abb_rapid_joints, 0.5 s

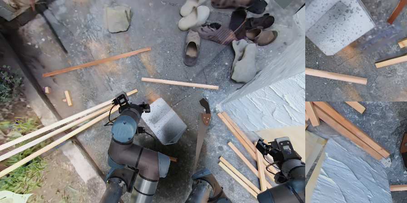R joints 44 -128 110 -95 -71 -41, 371 -283 440, 49 -4 -87, 1 100 -4, 87. L joints 85 -118 111 -109 -85 -18, 411 340 403, 45 4 -89, -24 97 -7, 55. Camera 276 230 1242, 19 5 -98, 23 -97 0
T_ROB_R: MoveAbsJ [44.5,-127.6,109.6,-95.0,-71.3,-40.9], vmax, fine, tool0;
T_ROB_R: g_MoveTo 87.4;
T_ROB_L: MoveAbsJ [85.2,-117.8,111.0,-109.0,-85.5,-18.2], vmax, fine, tool0;
T_ROB_L: g_MoveTo 54.9;

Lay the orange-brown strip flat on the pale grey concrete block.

T_ROB_L: MoveAbsJ [89.8,-112.9,110.3,-112.4,-86.0,-21.0], vmax, fine, tool0;
T_ROB_L: g_MoveTo 55.3;
